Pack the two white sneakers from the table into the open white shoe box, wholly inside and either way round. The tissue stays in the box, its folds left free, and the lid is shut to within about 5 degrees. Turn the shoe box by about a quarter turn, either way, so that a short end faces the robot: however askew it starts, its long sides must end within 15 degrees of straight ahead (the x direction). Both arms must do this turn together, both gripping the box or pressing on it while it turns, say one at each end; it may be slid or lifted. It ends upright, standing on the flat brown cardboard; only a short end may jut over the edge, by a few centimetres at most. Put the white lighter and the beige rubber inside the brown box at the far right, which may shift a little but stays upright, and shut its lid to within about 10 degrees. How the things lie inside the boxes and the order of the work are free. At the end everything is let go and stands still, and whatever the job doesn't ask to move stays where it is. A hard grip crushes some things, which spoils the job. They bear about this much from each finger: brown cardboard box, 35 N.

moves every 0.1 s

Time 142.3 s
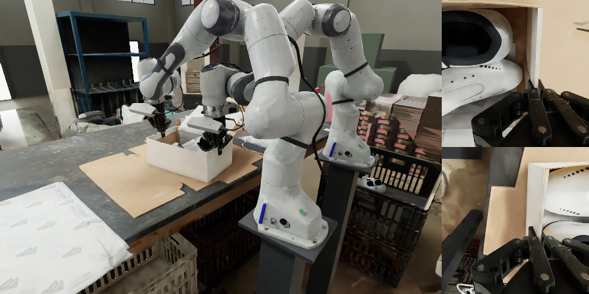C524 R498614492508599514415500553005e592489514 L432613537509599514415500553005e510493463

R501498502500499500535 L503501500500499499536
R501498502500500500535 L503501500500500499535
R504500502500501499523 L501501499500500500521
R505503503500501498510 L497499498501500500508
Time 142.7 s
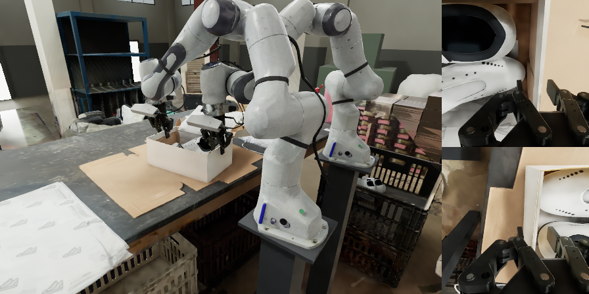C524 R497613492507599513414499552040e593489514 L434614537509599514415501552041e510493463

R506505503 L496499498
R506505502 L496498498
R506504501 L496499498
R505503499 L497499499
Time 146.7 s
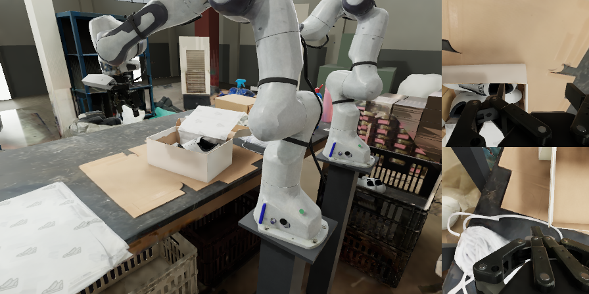C524 R548609561475583450412501547000e636471551 L410578497510598515415500553088e511480441

R470525540492500506500 L500502501
R467527541497499503500 L500502501
R470529537500498500500e392533462 L500502501
R476527532500498499500e413534475 L500502501
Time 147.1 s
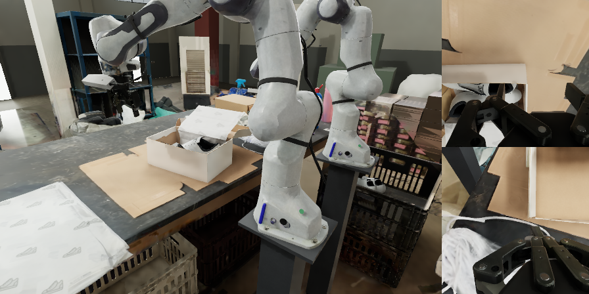C524 R542614567470575442411501546000e612475543 L410578497510598515415501552088e511480441

R480522528500499500500 L500502501
R482516526500500501500 L500502501
R483510523499501503500 L500502501
R483507521499501503500 L500502501
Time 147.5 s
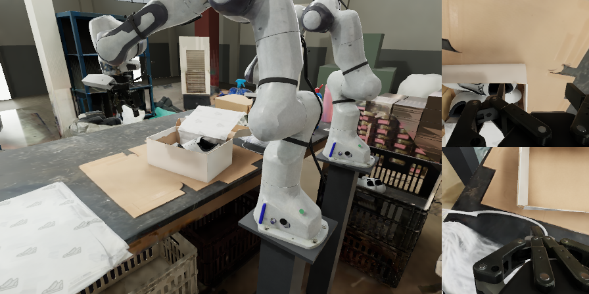C524 R539618570472574439411503545000e599481540 L410578497510598515415501552088e511480441

R484506520499501503500 L500502501
R484507519500501503500
R485508518501501503500
R487508516
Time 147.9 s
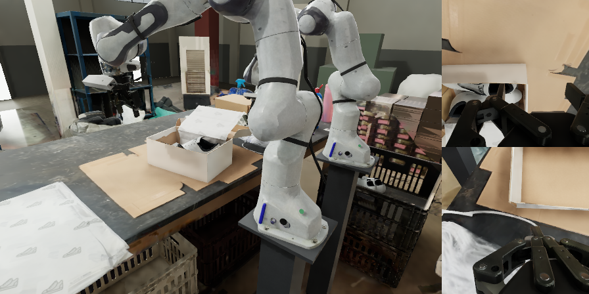C524 R537619572470571437411502545000e595484541 L411578497510598515415501552088e511480442

R489507514
R490505513
R490503513
R492503511
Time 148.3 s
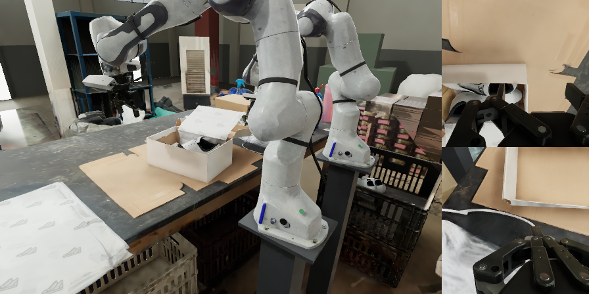C524 R535620574468572438411501546000e593485541 L411578497510598514415501552088e511480442

R496503508
R499502505
R501500503
R501498501
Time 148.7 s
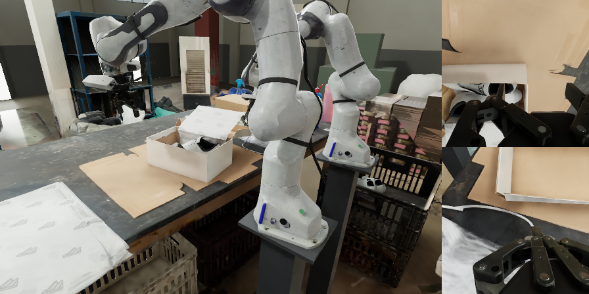C524 R534621576469572438411500546000e591487541 L411578497510598514415501552088e511480442

R501497500
R500497499
R500498498
R500498497
R500498497
R500498497
R500498497
R500498497
R500498497
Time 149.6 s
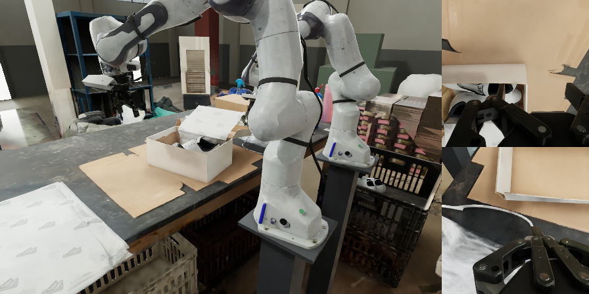C524 R535621576468572439411500546000e591487541 L410578497510598515415501552088e511480442

R500498498
R500498498
R501498499
hold
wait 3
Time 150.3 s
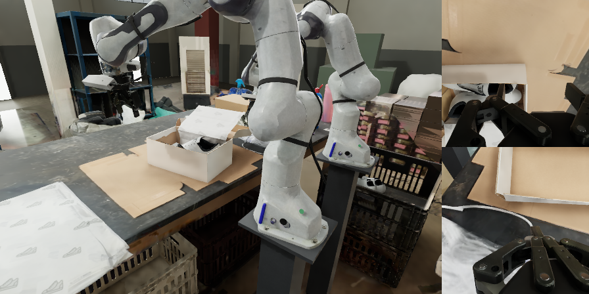C524 R534621576468572438411500546000e591487541 L410578497510598515415501552088e511480442

hold
hold
hold
hold
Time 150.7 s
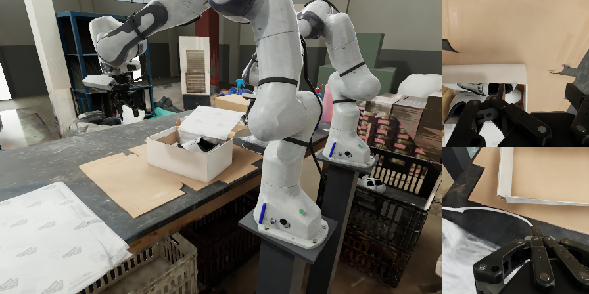C524 R534620576468572438411500546000e592486541 L410578497510598515415501552088e511480442

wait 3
R488511502499500500500
R477520503498500500500
R474523503
R467532505497499500500
R463539506497498500500
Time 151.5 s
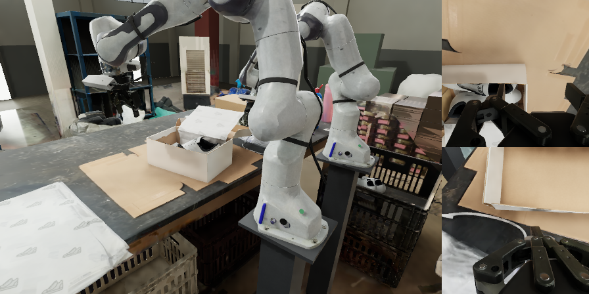C524 R528622574465570438412498547000e589489541 L410578497510598515415501552088e511480442

R465540506496498499500
R469535499496498499500
R472530492496498499500
R475520486497499499500
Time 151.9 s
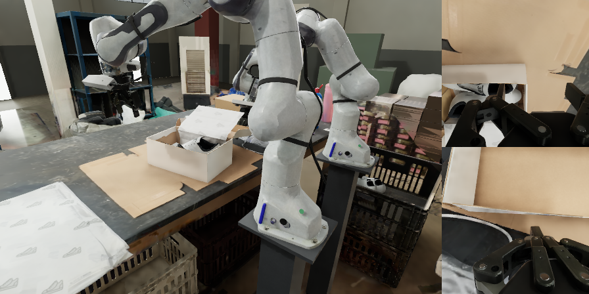C524 R520629572466570437411498546000e582495541 L410578497510598515415501552088e511480442

R477512483497499499500
R485489492497500499500e503497501
R492470501e516485503
R497449506
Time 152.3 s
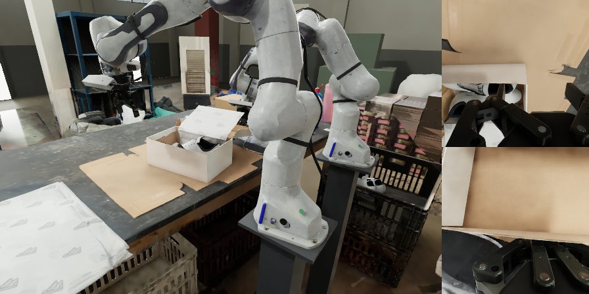C524 R516627569466568436411499545000e582495540 L410578497510598515415501552088e511480442

R502433509
R500424502
R499422491
R496425479
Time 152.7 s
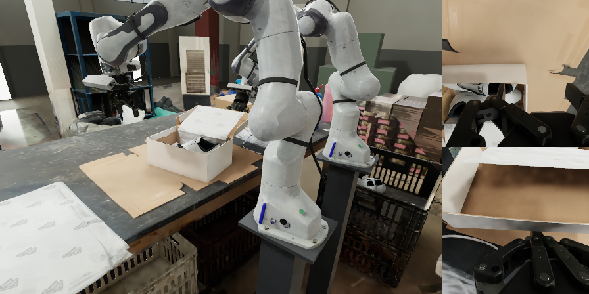C524 R514604572465568436411498546000e596484541 L410578497510598515415501552088e511480442

R494430472
R489435465e558471505
R485439462
R481443458
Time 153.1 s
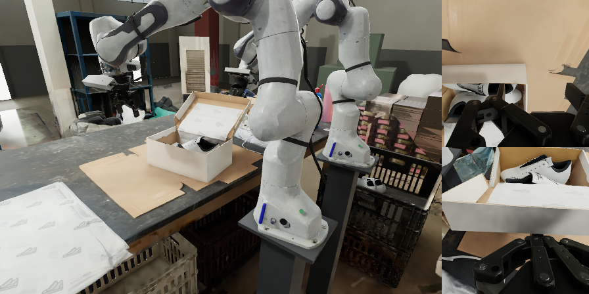C524 R509584563465568435411499546000e611475542 L410578497510598515415501552088e511480442

R478447455
R477457455
R477467458502498498500
R478474462502498497500
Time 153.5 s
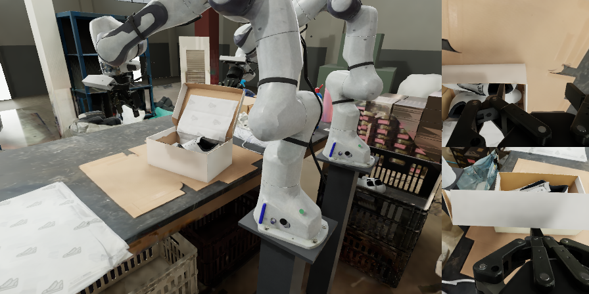C524 R503571550465566434411499546000e620472543 L410578497510598515415501552088e511480442

R477480464504498496500
R474482465506499495500
R472483464508499495500
R470487462509499495500
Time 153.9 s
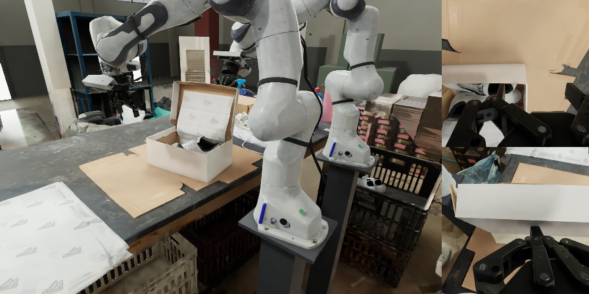C524 R497566539467570436411500546000e621472541 L410578497510598515415501552088e511480442

R469490461510499495500
R470493462510499494500
R469500463510499494500
R467506464511499493500
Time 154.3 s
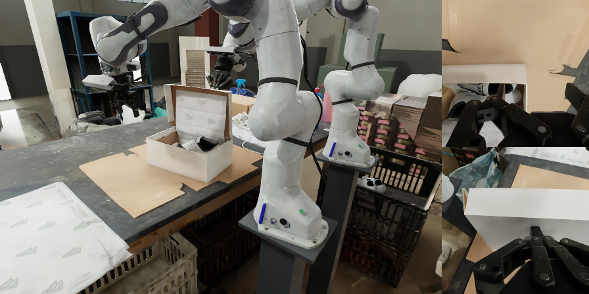C524 R491562527469574440411500546000e621472539 L410578497510598515415501552088e511480442

R465513465512499493500
R463522466513500492500
R461529466513500492500
R461533467513500492500
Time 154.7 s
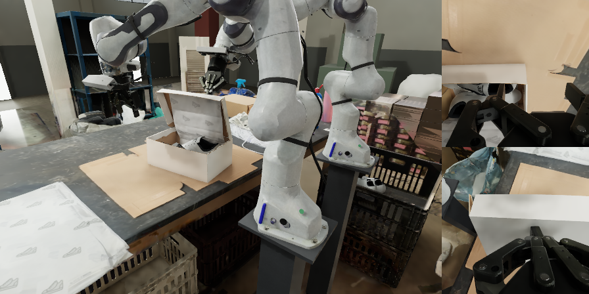C524 R484563514472579446411500546000e615474533 L410578497510598515415501552088e511480442

R462538468514499492500e451522468
R462542470514499492500e451525469
R464544471513499493500
R466548475512500493500
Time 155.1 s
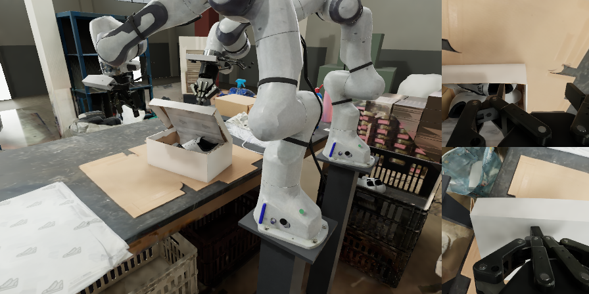C524 R477570503476585454411499545000e607478525 L410578497510598515415501552088e511480442

R467552479512500492500
R469554481512500492500
R471558483512500492500
R473562483511500493500
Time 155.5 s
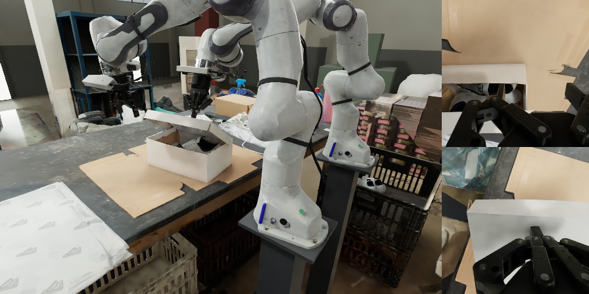C524 R472580497480590461411500546000e599483519 L410578497510598515415501552088e511480442

R476560485511500493500
R479557489509499494500
R482552492508499495500
R486542496506500496500
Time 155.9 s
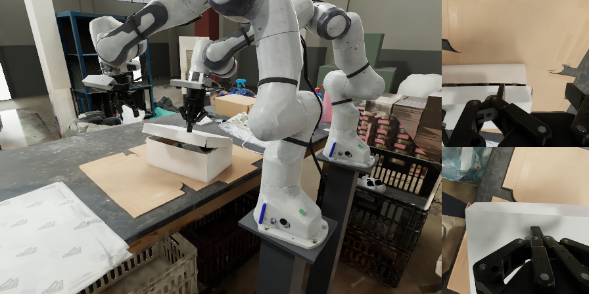C524 R468591493482592466411499545000e592489513 L410578497510598515415501552088e511480442

R488538498504500497500
R490535498503500497500
R491533498502500497500
R492533497502500497500
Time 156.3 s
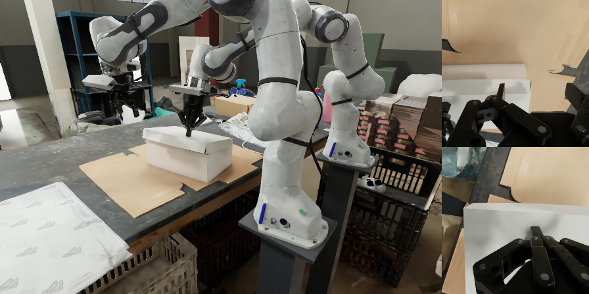C524 R467595492482593468411498545000e591491512 L410578497510598515415501552088e511480442

R491532497502500497500
R491532497501500497500
R491532497501500497500
R491532497500500497500
